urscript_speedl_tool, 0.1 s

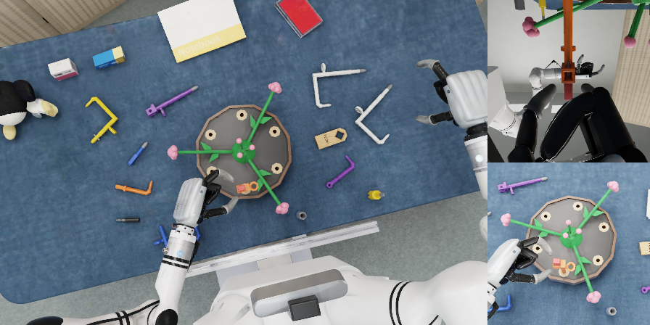R 384 758 226, -65 73 22, -16 -42 89, 100, tips -28 71 139, -35 165 137, -30 83 79, -44 83 63, -60 81 54. L -23 837 21, 98 0 22, -22 0 98, 32, tips 19 95 124, 42 124 140, 32 81 77, 43 81 61, 56 86 48. Camera 1008, 0 99 10, 100 0 0

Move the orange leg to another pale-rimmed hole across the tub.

speedl(in_tool([0.000, 0.000, 0.000, 0.00, 0.00, 0.00]), a=5) # right
rq_move(0) # right
set_thumb([0.000, 0.000, 0.000]) # right
set_index([0.000, 0.000, 0.000]) # right
set_middle([0.000, 0.000, 0.000]) # right
set_ring([0.000, 0.000, 0.000]) # right
set_little([0.000, 0.000, 0.000]) # right
speedl(in_tool([0.017, -0.003, 0.022, 0.02, 0.01, 0.01]), a=5) # left
rq_move(176) # left
set_thumb([0.000, 0.000, 0.000]) # left
set_index([0.000, 0.000, 0.000]) # left
set_middle([0.000, 0.000, 0.000]) # left
set_ring([0.000, 0.000, 0.000]) # left
set_little([0.000, 0.000, 0.000]) # left
